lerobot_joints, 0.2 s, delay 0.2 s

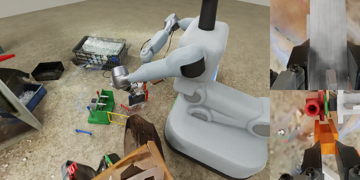R joints 8 53 -78 104 -15 -22 -64, 346 -107 204, 1 -1 -100, 63 78 0, 14. L joints -3 -74 88 -55 -28 -16 50, 382 -21 107, -35 -44 -83, -78 63 0, 29. Camera -36 773 1090, 34 -62 -71, -88 -48 0
{"right_j1.pos": 7.5, "right_j2.pos": 52.5, "right_j3.pos": -77.5, "right_j4.pos": 104.3, "right_j5.pos": -15.0, "right_j6.pos": -21.8, "right_j7.pos": -64.2, "right_grip.pos": 14, "left_j1.pos": -2.7, "left_j2.pos": -74.2, "left_j3.pos": 88.5, "left_j4.pos": -54.9, "left_j5.pos": -27.6, "left_j6.pos": -16.5, "left_j7.pos": 50.3, "left_grip.pos": 29}

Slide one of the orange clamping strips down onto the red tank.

{"right_j1.pos": 7.2, "right_j2.pos": 53.2, "right_j3.pos": -77.4, "right_j4.pos": 103.8, "right_j5.pos": -14.8, "right_j6.pos": -21.9, "right_j7.pos": -64.2, "right_grip.pos": 0, "left_j1.pos": -2.4, "left_j2.pos": -74.5, "left_j3.pos": 88.4, "left_j4.pos": -55.3, "left_j5.pos": -27.8, "left_j6.pos": -16.7, "left_j7.pos": 50.5, "left_grip.pos": 0}
